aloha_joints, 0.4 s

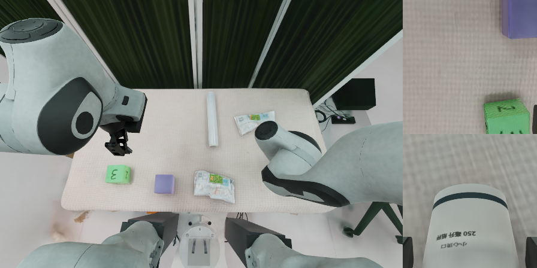R joints 23 7 -20 -156 -53 139 107, 336 -327 52, -12 -56 -82, -98 20 0, 73. L joints 1 -40 0 -154 -1 112 44, 324 254 298, -4 -1 -100, -100 -4 4, 85. Camera 160 30 766, 38 3 -92, 9 -100 1
[0.015, -0.691, -0.007, -2.680, -0.013, 1.951, 0.769, 1.00, 0.393, 0.123, -0.353, -2.718, -0.929, 2.428, 1.864, 0.85]

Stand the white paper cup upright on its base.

[0.015, -0.691, -0.007, -2.680, -0.013, 1.951, 0.769, 1.00, 0.394, 0.132, -0.359, -2.725, -0.948, 2.451, 1.876, 0.76]
